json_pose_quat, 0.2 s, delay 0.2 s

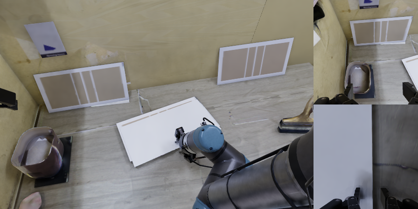R 406 -154 26, 44 10 -89, -87 -19 -45, 40. L 379 327 429, 48 -3 -87, -4 -100 1, 88. Camera 3 6 787, 65 -11 -75, -20 -98 -3
{"right": {"position": [0.406, -0.154, 0.026], "rotation": [0.181, -0.759, 0.608, -0.145], "gripper": 0.040}, "left": {"position": [0.379, 0.327, 0.429], "rotation": [0.011, 0.968, -0.019, 0.251], "gripper": 0.088}}

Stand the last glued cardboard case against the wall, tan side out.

{"right": {"position": [0.406, -0.154, 0.035], "rotation": [0.217, -0.750, 0.601, -0.174], "gripper": 0.031}}
